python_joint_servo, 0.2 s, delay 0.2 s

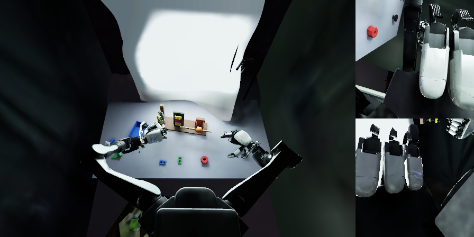R joints -84 -41 59 3 86 -18, 350 -213 159, -23 91 -33, -90 -33 -28, 94, tips 37 138 74, 41 13 82, 22 79 11, 36 77 -2, 48 77 -19. L joints 57 -42 59 39 -68 108, 440 206 188, 73 -10 -67, 3 -98 19, 54, tips 17 -113 82, 19 -33 85, 16 -73 18, 32 -72 8, 49 -71 -4. Camera -127 50 1248, 51 3 -86, 6 -100 0
right.servo_j([-1.474, -0.723, 1.028, 0.054, 1.501, -0.318])
right.gripper.move(0.094)
right.move_thumb(0.037, 0.138, 0.074)
right.move_index(0.041, 0.013, 0.082)
right.move_middle(0.022, 0.079, 0.011)
right.move_ring(0.036, 0.077, -0.002)
right.move_little(0.048, 0.077, -0.019)
left.servo_j([0.987, -0.733, 1.027, 0.678, -1.179, 1.887])
left.gripper.move(0.054)
left.move_thumb(0.017, -0.113, 0.082)
left.move_index(0.019, -0.033, 0.085)
left.move_middle(0.016, -0.073, 0.018)
left.move_ring(0.032, -0.072, 0.008)
left.move_little(0.049, -0.071, -0.004)

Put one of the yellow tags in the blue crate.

left.servo_j([0.890, -0.760, 1.087, 0.822, -1.110, 2.058])
left.gripper.move(0.044)
left.move_thumb(0.018, -0.111, 0.082)
left.move_index(0.019, -0.034, 0.085)
